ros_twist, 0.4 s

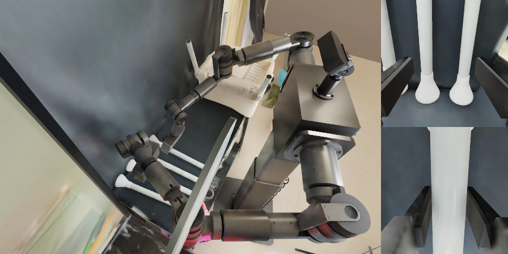R 575 18 31, 27 2 -96, -29 -95 -10, 26. L 601 228 156, 8 0 -100, 17 99 1, 53. Camera 337 602 1076, 11 -58 -80, -98 -20 0

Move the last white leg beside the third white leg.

right_twist: {linear: {x: 0.000, y: -0.001, z: 0.001}, angular: {x: 0.00, y: 0.00, z: 0.00}}
right_gripper: {position: 0.054}
left_twist: {linear: {x: 0.000, y: 0.000, z: 0.000}, angular: {x: 0.00, y: 0.00, z: 0.00}}
left_gripper: {position: 0.054}
